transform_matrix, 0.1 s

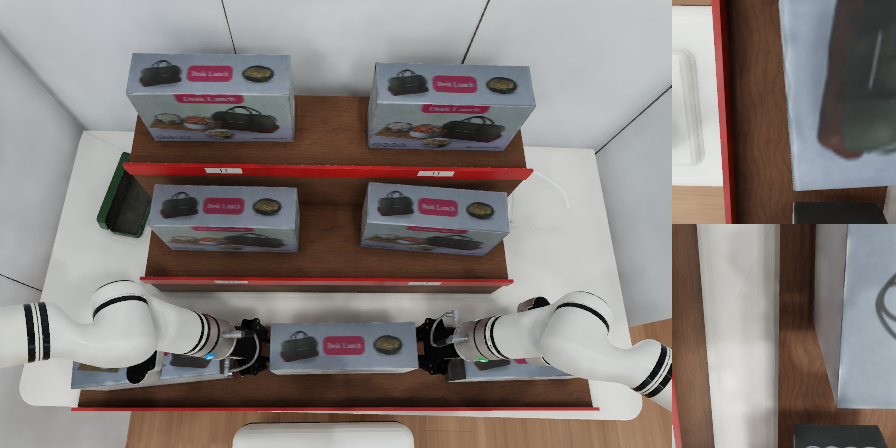R 242 -154 124, 2 38 -93, -100 -3 -3, 23. L 239 106 124, -3 -40 -92, 100 1 -4, 23. Camera 161 13 955, 35 -3 -94, 0 -100 3
right matrix: 0.036 -0.999 0.021 0.242 -0.926 -0.026 0.376 -0.154 -0.375 -0.033 -0.926 0.124; gripper: 0.023
left matrix: -0.026 0.999 -0.028 0.239 0.917 0.013 -0.398 0.106 -0.397 -0.036 -0.917 0.124; gripper: 0.023

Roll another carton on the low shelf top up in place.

right matrix: 0.040 -0.999 0.030 0.243 -0.906 -0.024 0.423 -0.135 -0.422 -0.044 -0.906 0.119; gripper: 0.024
left matrix: -0.022 1.000 -0.021 0.242 0.895 0.011 -0.446 0.085 -0.446 -0.028 -0.895 0.119
